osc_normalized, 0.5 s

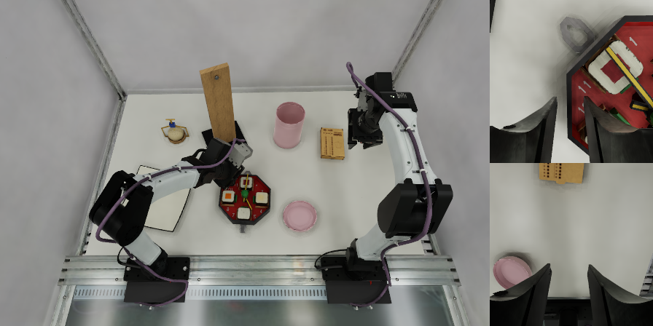R 330 -316 215, 35 -2 -94, -3 -100 1, 37. L 291 82 60, 37 -42 -83, -75 -66 1, 28. Camera -160 2 970, 49 3 -87, 0 -100 -3

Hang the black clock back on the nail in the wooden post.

[0.000, 0.000, 0.000, 0.000, 0.000, 0.000, 0.13, -0.002, -0.002, -0.070, -0.001, 0.001, 0.000, 0.36]
